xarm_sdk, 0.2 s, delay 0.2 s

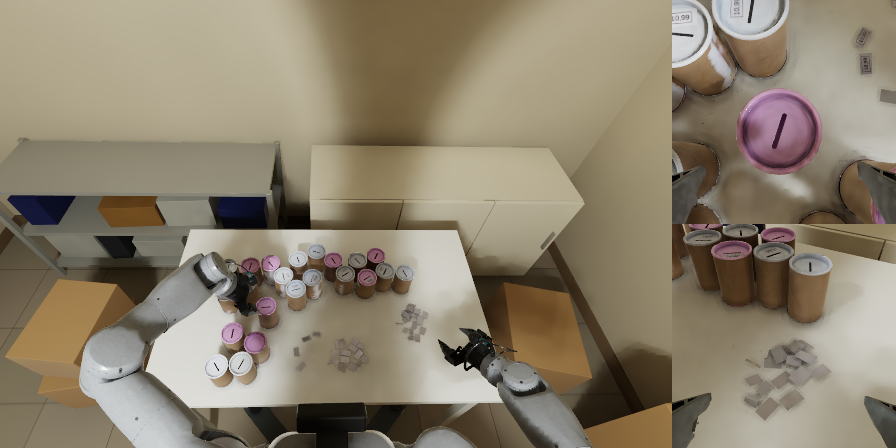R 362 -384 181, 75 34 -57, 42 -91 2, 82. L 487 243 173, 15 -35 -92, -93 -38 -1, 83. Camera -50 16 1208, 64 -4 -77, -2 -100 3
right.set_servo_cartesian([361.6, -384.1, 180.6, 178.5, -55.5, 26.2])
right.set_gripper_position(845)
left.set_servo_cartesian([486.7, 243.2, 173.2, -179.4, -22.4, -67.9])
left.set_gripper_position(850)

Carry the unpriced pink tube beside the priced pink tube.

left.set_servo_cartesian([492.9, 233.1, 172.9, -179.6, -20.9, -69.5])
